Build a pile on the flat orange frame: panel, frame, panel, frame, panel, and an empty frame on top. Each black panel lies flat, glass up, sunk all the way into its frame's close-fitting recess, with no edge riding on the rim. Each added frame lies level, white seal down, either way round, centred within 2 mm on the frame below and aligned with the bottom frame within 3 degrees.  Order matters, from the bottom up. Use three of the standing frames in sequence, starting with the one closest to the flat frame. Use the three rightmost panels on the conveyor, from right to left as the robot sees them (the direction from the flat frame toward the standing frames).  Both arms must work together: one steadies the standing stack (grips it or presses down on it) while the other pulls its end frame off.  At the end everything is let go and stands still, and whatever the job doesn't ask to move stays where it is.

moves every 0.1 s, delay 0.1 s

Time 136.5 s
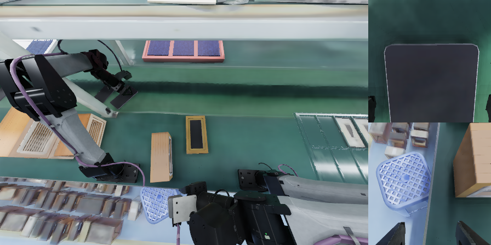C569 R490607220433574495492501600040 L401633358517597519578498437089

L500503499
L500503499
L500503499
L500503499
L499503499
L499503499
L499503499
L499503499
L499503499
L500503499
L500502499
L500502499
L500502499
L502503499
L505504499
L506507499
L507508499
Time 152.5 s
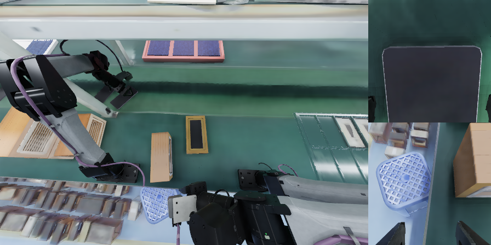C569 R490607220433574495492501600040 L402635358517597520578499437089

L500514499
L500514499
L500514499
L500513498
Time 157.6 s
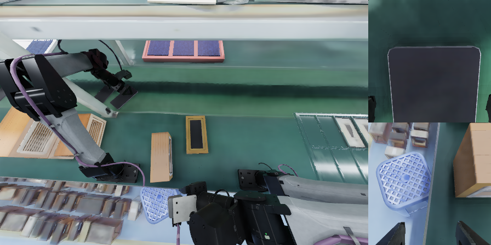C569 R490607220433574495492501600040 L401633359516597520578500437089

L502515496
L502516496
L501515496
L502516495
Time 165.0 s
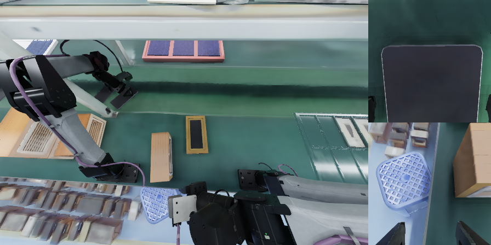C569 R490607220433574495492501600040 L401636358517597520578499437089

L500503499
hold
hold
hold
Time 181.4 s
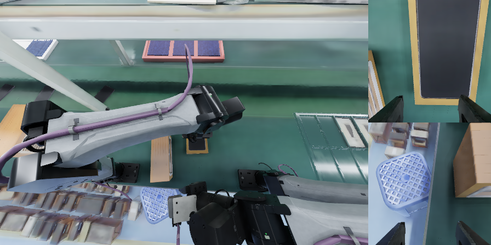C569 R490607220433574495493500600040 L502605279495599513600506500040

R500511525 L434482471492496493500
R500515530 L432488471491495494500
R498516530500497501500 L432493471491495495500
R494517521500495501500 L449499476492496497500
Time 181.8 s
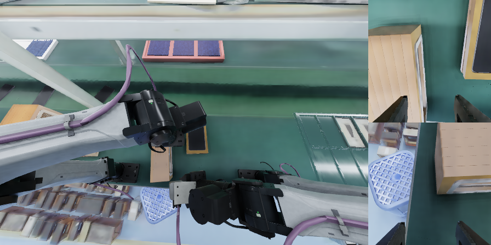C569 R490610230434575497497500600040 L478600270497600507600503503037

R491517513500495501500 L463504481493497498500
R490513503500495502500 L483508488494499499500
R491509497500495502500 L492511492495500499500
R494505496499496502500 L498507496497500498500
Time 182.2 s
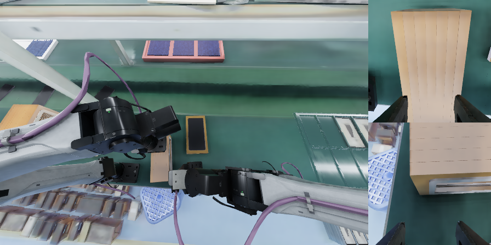C569 R489615236434575497495500600040 L467601265497600502600503506037

R496503497499497501500 L500503498498500497500
R498502497 L502501498498500497500
R499502497 L501501498498500497500
R499502498 L501500498498499497500
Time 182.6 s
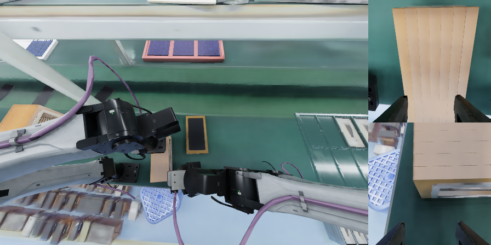C569 R488616235434575496494500600040 L466602264497600501600503506037

R499502498 L501500499498499497500
R499502498 L501500499499500497500
hold
hold
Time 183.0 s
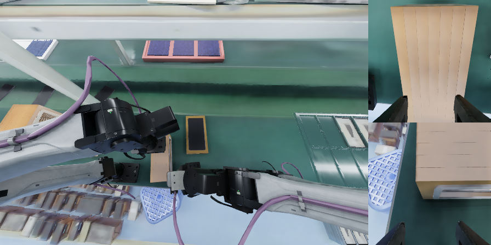C569 R487616235434575494492501600040 L466602264499600500600501507037

hold
hold
hold
hold
R497506500 L501503500500500501463
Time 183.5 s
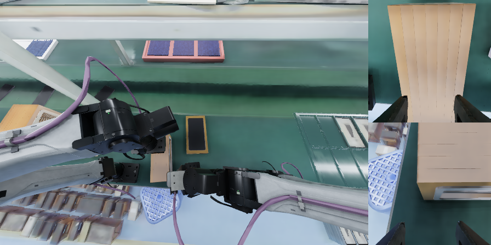C569 R487616235433574494492501600040 L467602264500600500600500506037

R493512500 L503506501500500501463
R489517499 L505509501500500501486
R486517499 L508513501
R485513499 L508515501
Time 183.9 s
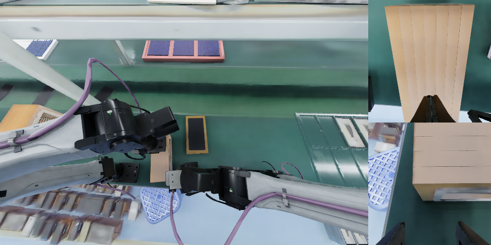C569 R486621235435576494492501600040 L467603264500600500600500506000

R484509500501501503500 L508517501
R484505499501501504500 L507516501
R484502499501501504500 L506515500
R486498500501501504500 L505513500
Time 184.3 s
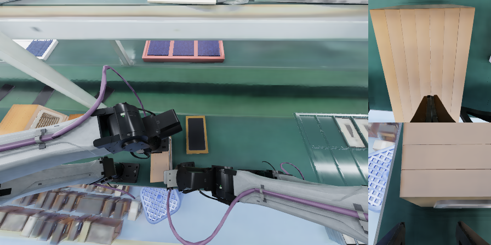C569 R483627235436576494492501600040 L469607265500600500600500506000

R487496501501501503500 L504511499
R488493501501501503500 L504509499
R488492500501501503500 L503508499
R489492500501502503500 L502507499
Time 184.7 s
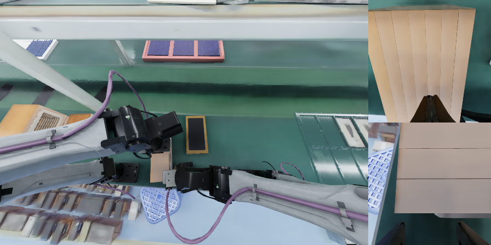C569 R481628235435576493491501600040 L469609265500600500600500506000

R490492500501502503500 L502506499
R491493500 L501505499
R491493501 L501505499
R492493501 L501505499
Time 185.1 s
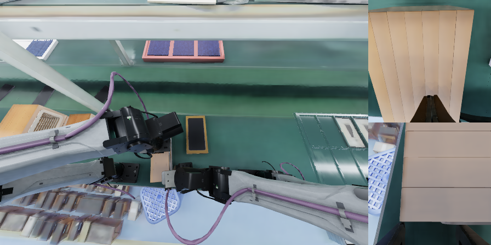C569 R481628234435575493491501600040 L470610265501600500600499505000

R492493501 L500504499
R493494501 L500503499
R496496501
hold
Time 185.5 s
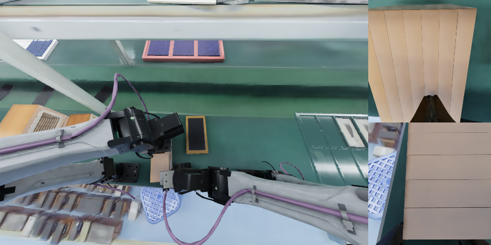C569 R479626234433574494492501600040 L470611265499600500600501506000

hold
hold
R500501500500499499460 L500500500
R500501500500499499460 L500501500
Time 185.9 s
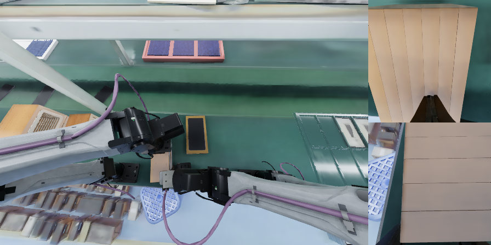C569 R479626234433574495493501600031 L470611265499600499600501506000

R501501500500499499479
R501501500500499500479 L500502501
R501501501500500500479 L499503501
L499503501
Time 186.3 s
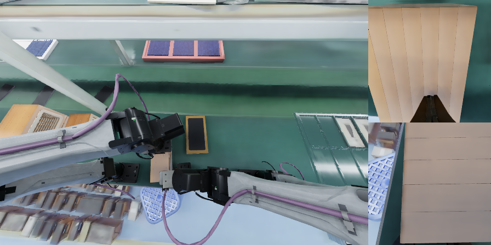C569 R479626234433574495493501600022 L470611264499600499600501506000

L499503501
L500503501
L500503501
L499503501
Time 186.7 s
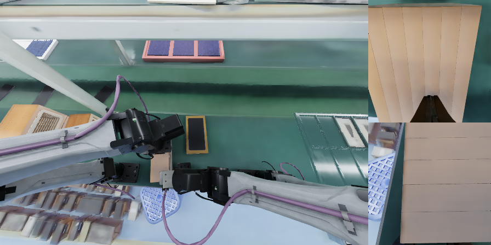C569 R479626234433574495493501600022 L470612264499600499600501506000

L499503501
L499503501
L499503501
L499503501
L499503501
L499503501
L499503501
L499503501
R502501500 L499503501
R503501500 L499503501
R505500500 L499503501
R508499500 L499502501
R512499500 L499503501
R516498500 L499503501
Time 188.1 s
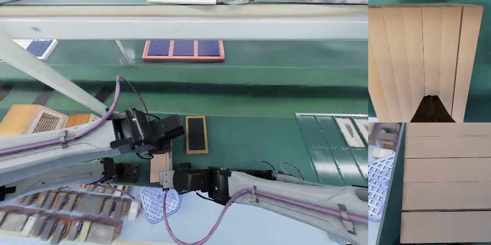C569 R479626234432573495493500600022 L470612264499600499600501506000

R520496500 L499503501
R521495501 L499503501
R521480504500500504490 L499500501
R521465506499500511490 L499499501
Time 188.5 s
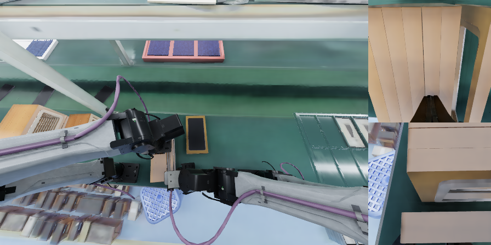C569 R484626235432574495493501600022 L470612264499600499600501506000

R519447508499500519490 L499496501
R512433508499500526490 L499493501
R504434506500499531490 L499483501
R498440504500499533490 L499474502
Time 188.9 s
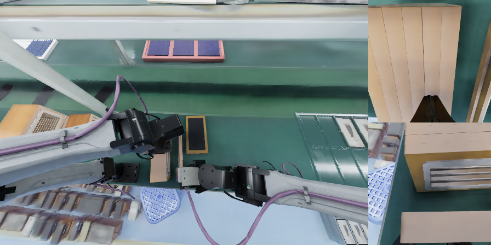C569 R491614238422562497497501600022 L470612264499600499600501506000

R491447503499499534490 L500465506502500492500
R486447502499500535490 L499463510503500484500
R483444502500500535490 L497465512505500475500
R482442502500500534490 L499469512506500468500
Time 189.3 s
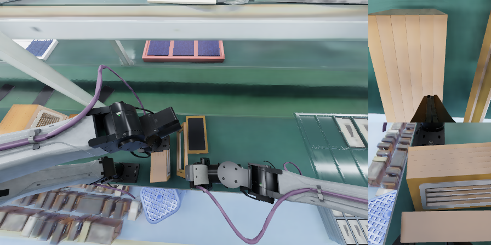C569 R492606239410542497498502600022 L470604267508600502599492508000

R485449502501499529490 L502476511506502465500
R489456502501499523490 L509477513507503463500
R493463500501499518490 L514475516508504461500
R494469499501499514490 L517472517509506460500
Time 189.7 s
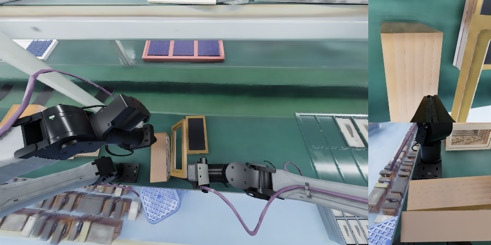C569 R489599240403525498498502600022 L466599271537592509592462512000

R496475499501499511490 L518471514510507463500
R497480499501499508490 L518470512510508466500
R498482499501499507490 L518472508509508473500
R498482499501499507490 L516475506508507479500
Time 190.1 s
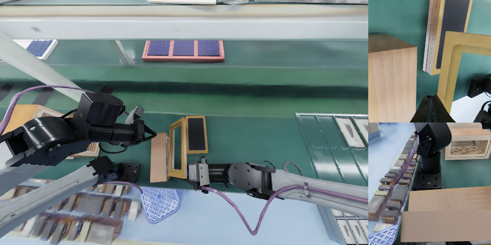C569 R488596240402520498498502600022 L466595275562577515576436512000

R498483499501499507490 L514479503507507485500
R498486499501499506490 L511482502507506489500
R499489499501499504490 L508484503506504491500
R500493500 L507485502506504493500
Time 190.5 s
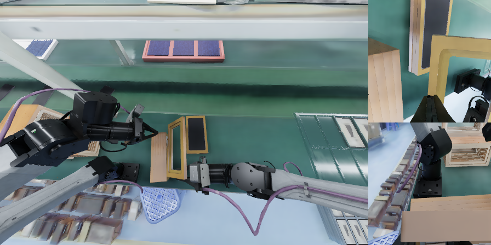C569 R488593240401515497497502600022 L468593276570570514569428509000

R500496500 L506486502506504494500
L505488502505503495500
L504491502503502497500
L502494502
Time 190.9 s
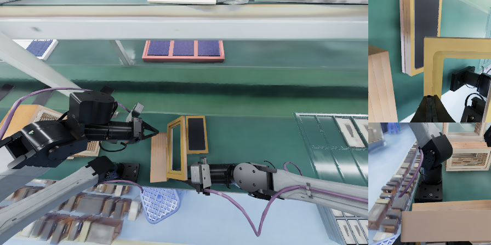C569 R488592240401513496497501600022 L470591276574566515566425504000

L501496501
L501497501
L501497501
L501497501
L501497501
L500498501
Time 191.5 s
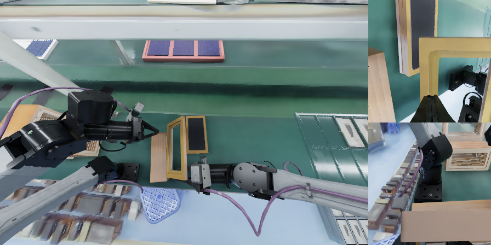C569 R488592240401514497497501600023 L470590276575565515565424503000

hold
hold
hold
hold
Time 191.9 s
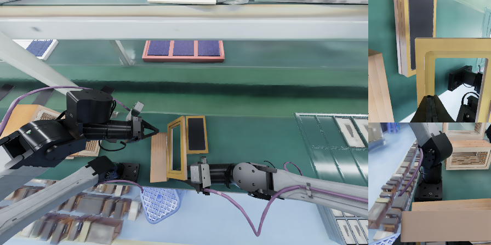C569 R488592240401514497497501600023 L470589276575565515565424502000

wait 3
L503506499500500500536
L506511498501500500536
L508514498501500500523
L507518498
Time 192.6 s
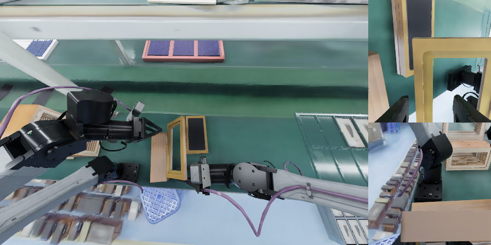C569 R488592240401514497497501600023 L471590276575564515565424501035

L508518500
L510517502
L511518502
L512517503
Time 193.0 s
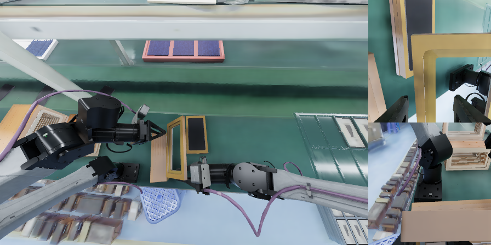C569 R488592240401514497497501600023 L474593275576564514565424500036

L510517503
L509515503
L507513503
L507513503
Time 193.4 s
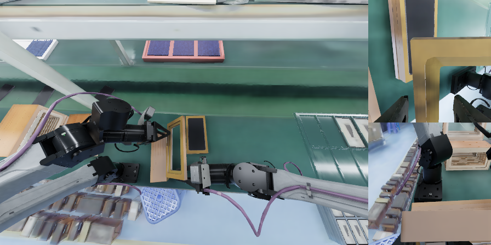C569 R488592240401514497497501600023 L478596275575565514565424501036

L505513502
L504512501
L502510500
L500509500
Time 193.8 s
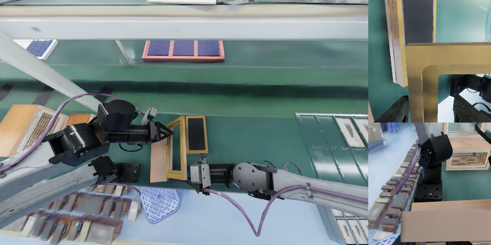C569 R488592240401514497497501600023 L480597276575564515565424501036

L499509500
L498509499
L498509499
L498508499
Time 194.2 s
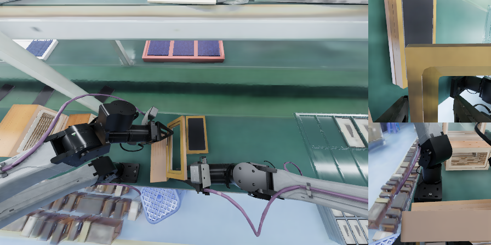C569 R488592240401514497497501600023 L480598276575564516565424501036

L499504499
hold
hold
hold
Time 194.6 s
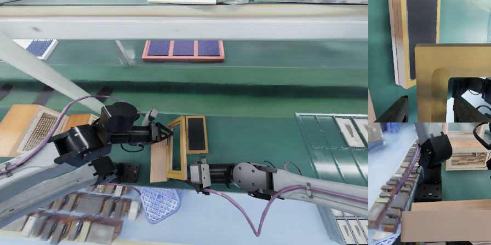C569 R488592240401514497497501600023 L480600276575565516565424502036

hold
hold
L500500500500501500464
L500500500500501500464
L500501500500501500479
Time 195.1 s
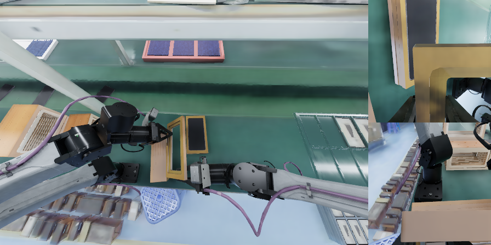C569 R488592240401514496497501600023 L480600276575564516565424501022

L499501500500500501479
L500501500500500501479
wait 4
R500500500500500500519
R500500500500500500519
R500500500500500500516
L500498499
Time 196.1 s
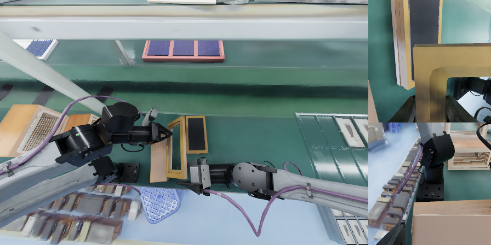C569 R488592239401514495495501600040 L480600276574565516566425502022

L500497499
L500497499
L500497499
L500497499
R502502501 L498495499
R504504501 L496494499
R507506501 L494491500
R510510501 L492488501
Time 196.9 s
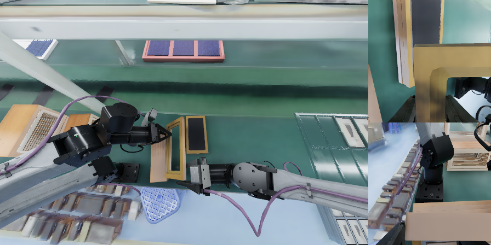C569 R487591239401513496496501600040 L479600275573566515567425502022

R511512500 L493487501
R510515498499500497500 L495486501501501497490
R509516484499499496500 L499485509501501499490
R509517472499499496500 L501485517501501501490
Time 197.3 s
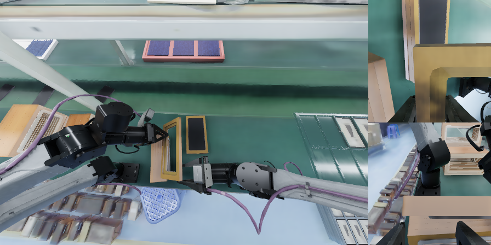C569 R488590240401510498498500600040 L475600275571568515569428502022

R507524461499499488500 L506488527500501506490
R504530462499500481500 L509492531500501510490
R502536473499502469500 L517502531500501517490
R500541483500503459500 L522510531501500524490
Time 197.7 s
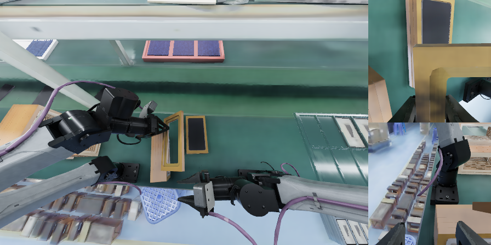C569 R488591227401514493493499600040 L477598283564575514576435502022

R503548489501502453500 L528519529501499529490
R509559489502501448500 L529525527502498532490
R516569489502499449500 L527530523502497533490
R521569489502499451500 L525533520502495534490
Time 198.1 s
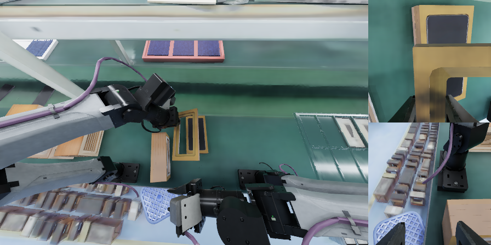C569 R482591223409541494493499600040 L489605290540591511591460497022

R525557492501499461500 L521536515501494534490
R524543494501500470500 L517537513501493534490
R524533496500500479500 L504534510501493525490
R521527497500500484500 L492530508501493516490
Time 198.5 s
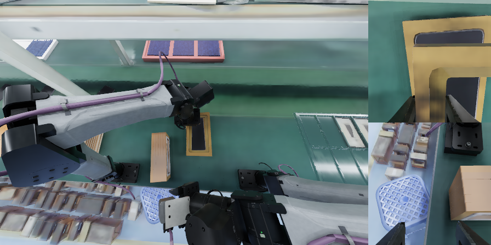C569 R482601220424565495492499600040 L502616295512599512599489495022

R518523498500500487500 L482522506501493510490
R516520498499500489500 L484518507501494506490
R514518498499500490500 L486519507501495505490
R514517497499500490500 L488519506500495504490
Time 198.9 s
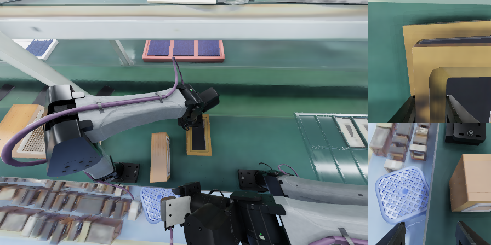C569 R484604221428569495493499600040 L501621295504599513600497496022

R512516497499499492500 L490516506500495503490
R509511498499499494500 L491513505500495503490
R506506499499499496500 L491511504500496503490
R504504499 L491511504500496503490
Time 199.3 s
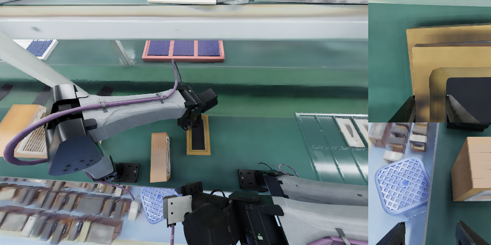C569 R487607220432573495493500600040 L501623296503599513600497497022

R502502499 L491511504500496504490
L490511503500496504490
L491509503500496503490
L494506502500497502490
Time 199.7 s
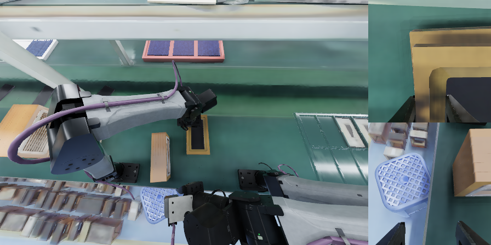C569 R488608220434575495493500600040 L499625297501599513600499498022

L498502501
hold
hold
hold
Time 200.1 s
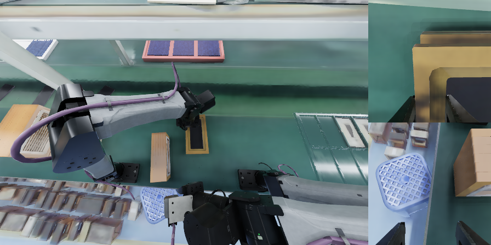C569 R488608220434575495492501600040 L498626297500599513600500501022

hold
L501501501
L502502502
L502503503
L502503503
L502502504
L503501504
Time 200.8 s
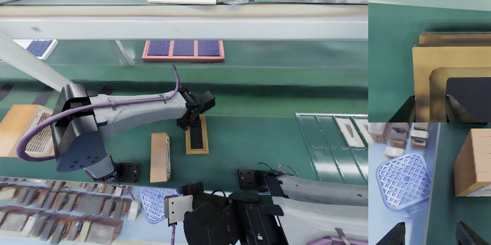C569 R488608220434575495492501600040 L498627297499599513600501501022

L502500504
L502500503
L502499503
L502499502
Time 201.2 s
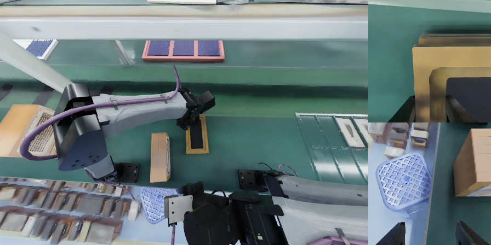C569 R488608220434575495492501600040 L498628298499599513600500501022

L502499502
L501499502
L501499502
L502499501
L502499501
L502499501
L502499500
